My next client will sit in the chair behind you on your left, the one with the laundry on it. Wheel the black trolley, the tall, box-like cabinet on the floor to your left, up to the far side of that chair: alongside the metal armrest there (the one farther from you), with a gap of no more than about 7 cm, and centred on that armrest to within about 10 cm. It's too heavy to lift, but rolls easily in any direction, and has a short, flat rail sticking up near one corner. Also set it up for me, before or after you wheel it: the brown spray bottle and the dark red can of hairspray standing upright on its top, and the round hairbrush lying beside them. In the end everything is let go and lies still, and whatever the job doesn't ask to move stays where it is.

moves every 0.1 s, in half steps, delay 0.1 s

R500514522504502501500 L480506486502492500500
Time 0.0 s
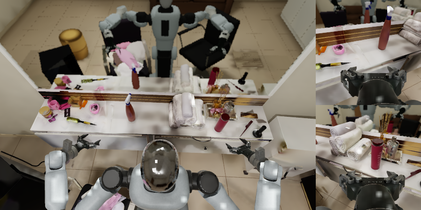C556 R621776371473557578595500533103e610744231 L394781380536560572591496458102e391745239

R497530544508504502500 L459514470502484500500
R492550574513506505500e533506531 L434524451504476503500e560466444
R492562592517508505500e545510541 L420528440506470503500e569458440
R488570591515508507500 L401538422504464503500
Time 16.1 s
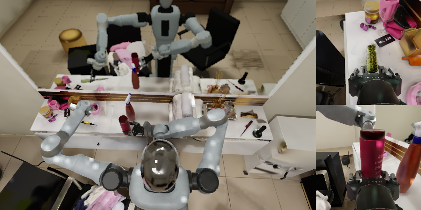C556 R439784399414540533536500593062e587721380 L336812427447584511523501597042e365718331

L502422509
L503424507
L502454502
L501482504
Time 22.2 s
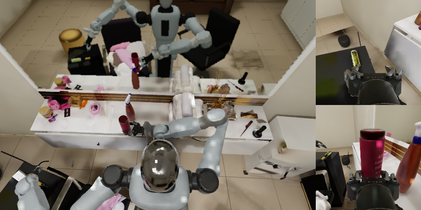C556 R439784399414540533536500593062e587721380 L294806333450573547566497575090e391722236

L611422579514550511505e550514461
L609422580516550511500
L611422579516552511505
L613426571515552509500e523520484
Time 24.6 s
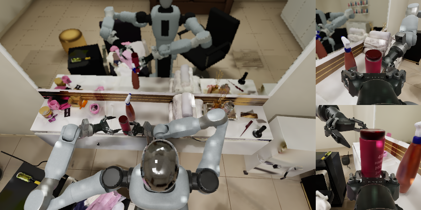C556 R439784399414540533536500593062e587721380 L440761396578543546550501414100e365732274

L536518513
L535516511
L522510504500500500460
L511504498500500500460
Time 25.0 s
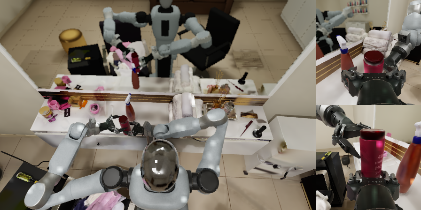C556 R439784399414540533536500593062e587721380 L447765400578544545550501413091e363732279

L502500498500500500460
L500500498500500500460
L500502500500500500460
L500500500500500500460
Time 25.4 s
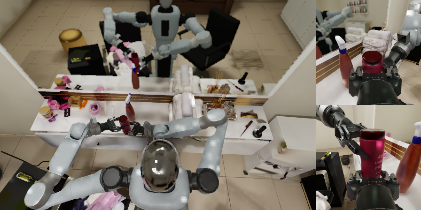C556 R439784400414540533536500593062e587721380 L447765399578543545550501413062e363732280

L500500500500500500460
hold
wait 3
R498500498500498500540
R498500498500498500540
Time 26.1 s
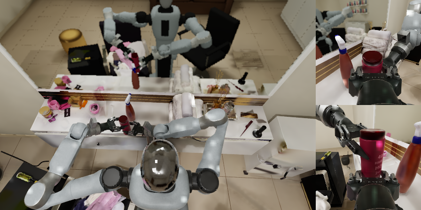C556 R439784400414540533536500593063e587721380 L447765399578543545550500413062e363732280

R500500500500500500537
R501502504500502500519
R502502502500500500505
hold
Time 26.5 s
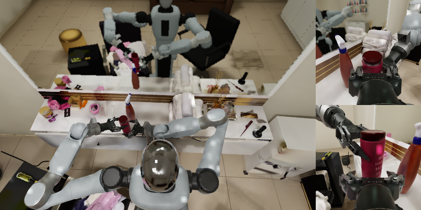C556 R438784399414540532535500594102e587721380 L447765399578544545550500413062e363732280

hold
R501502504
R524502494
R546502484
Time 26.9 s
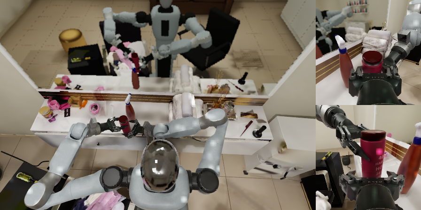C556 R440784399414540532535500594102e591721378 L447765399578544545550501413062e363732278

R577502470 L475500493500492500490
R593498463 L450502484500482500490
R614494459 L417506474500470500490
R625490457500496498500e617470411 L401506464500464500490
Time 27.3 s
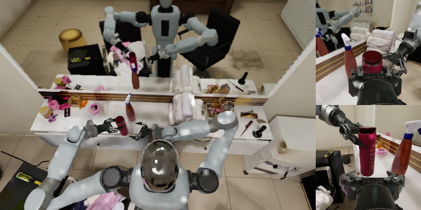C556 R457784393414540532535499594102e606719368 L438765397572543554560501420062e369733267

R632484460498494498500e624466388 L379508460500456500490
R633478467498494498500 L372506457500452500490e587522378
R636474473499494496500 L366508456500450502490e592522392
R635472475499494496500 L366504456500450500490
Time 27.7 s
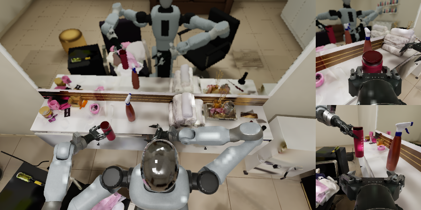C556 R484781385413542526529500596102e628715344 L411767389550543575583501445062e384736244

R632470481499494496500 L366506454500452500490
R630472480498496498500 L367506452500452500490
R613472487500498498500 L364508447500452500490
R597476492500498498500 L364508443500454500490
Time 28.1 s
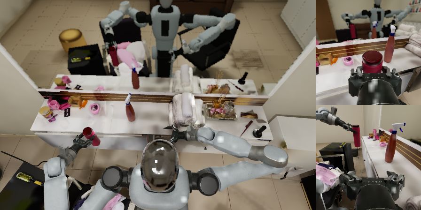C556 R506776380413545521523500597102e641716317 L387768380525543587596501472062e399738231

R572480496 L365510439500454500490
R555486500500500500500 L366510437500456500490
R527492499 L369510432500458500490e543492478
R511496504 L369510430500458500490e536488483
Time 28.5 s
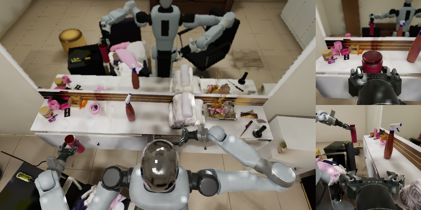C556 R520773379413546519522500598102e644723300 L357770367493543590600501507062e411739224

L373516422500460500490
L375518419500462500490
L376518415500462500490
L378516413500464500490e511494496
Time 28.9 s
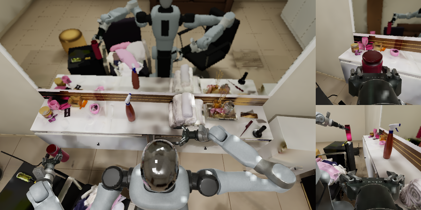C556 R520773379413546519522500598102e644723299 L331773351469543585594501534062e417739222

L381518410500466498490e505490497
L382520406498466500490
L382522404500466500490
L384520406500466500490
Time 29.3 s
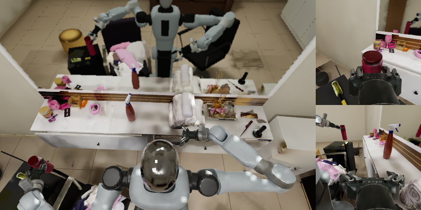C556 R520773379413546519522500598102e644724299 L308776333450543575583501555062e417739222

L382520406500466500490e480500506
L383518408500468500490e474496509
L384520404498468500490
L383520402500466500490
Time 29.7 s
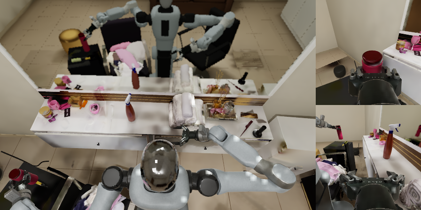C556 R520773379413546519522500598102e644724299 L284780315434543561568501573062e413741224

L384520404500466500490
L384520404500468500490
L385534408500468500490
L385548410500464500490
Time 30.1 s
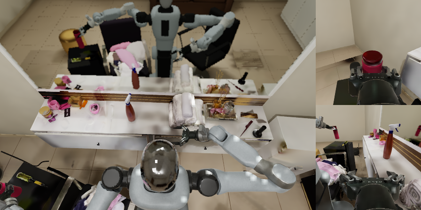C556 R520773379413546519522500598102e644724299 L261784297421543545550501587062e405745229

L400576428500466500490
L412592440500470500490e448542549
L437598459498476498490e458542547
L453588470498480498490
